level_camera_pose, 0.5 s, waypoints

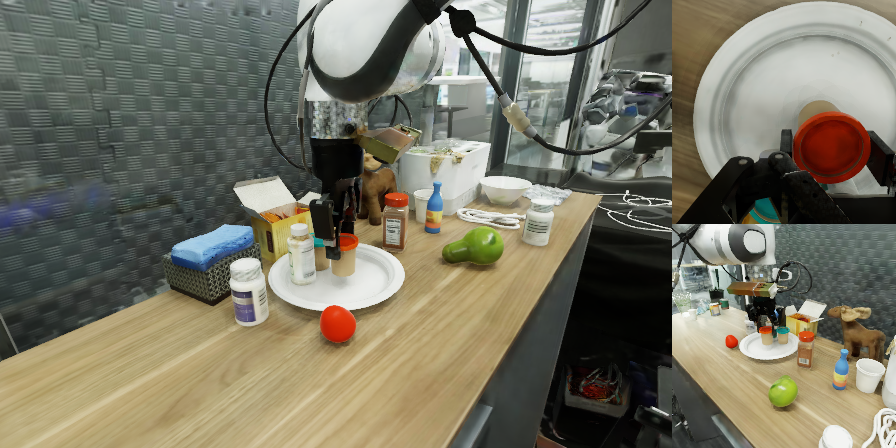R 1 231 487, 2 100 1, -39 1 -92, 50. Camera 298, -1 37 93, 100 3 0
R500558372502600501461501408050

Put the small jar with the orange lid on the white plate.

R498560373500600499462499408010
